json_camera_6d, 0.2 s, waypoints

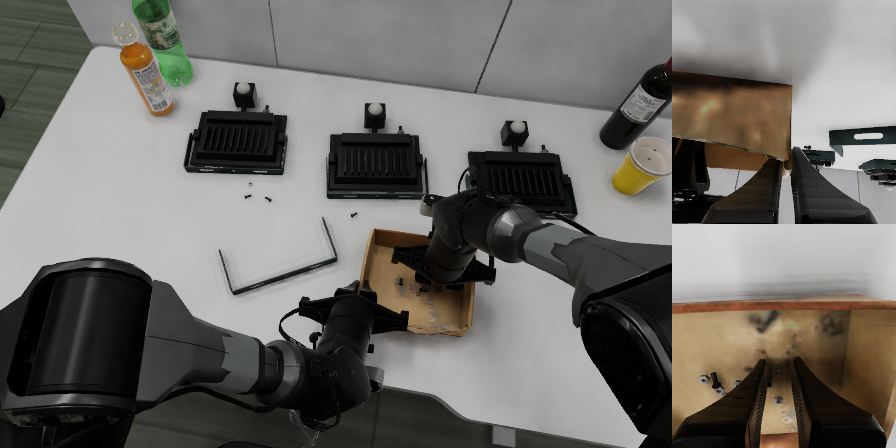R 153 90 728, 1 45 89, 97 23 -12, 18. L 36 98 685, 18 -32 93, -98 -12 15, 6. Camera 705, 0 -45 -89
{"right": {"position": [0.153, 0.090, 0.728], "rotation": [0.257, -0.862, 0.438, 0.966, 0.226, -0.123], "gripper": 0.018}, "left": {"position": [0.036, 0.098, 0.685], "rotation": [-0.061, 0.939, 0.338, -0.981, -0.118, 0.152], "gripper": 0.006}}

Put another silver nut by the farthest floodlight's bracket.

{"right": {"position": [0.152, 0.091, 0.731], "rotation": [0.256, -0.862, 0.437, 0.967, 0.226, -0.120], "gripper": 0.013}, "left": {"position": [0.035, 0.098, 0.685], "rotation": [-0.062, 0.939, 0.339, -0.981, -0.119, 0.151], "gripper": 0.003}}
